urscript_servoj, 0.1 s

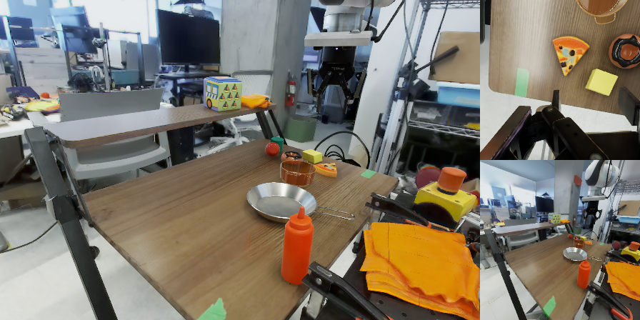R joints -12 25 -16 -109 8 129 45, 545 -273 158, -7 4 -100, 97 23 -6, 62. Camera 256 412 292, 60 -70 -38, -74 -67 6
servoj([-0.2132, 0.4448, -0.2721, -1.8988, 0.1384, 2.2593, 0.7802])
rq_move(75)

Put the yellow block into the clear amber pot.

servoj([-0.2179, 0.5560, -0.2813, -1.8155, 0.1938, 2.3136, 0.9023])
rq_move(74)
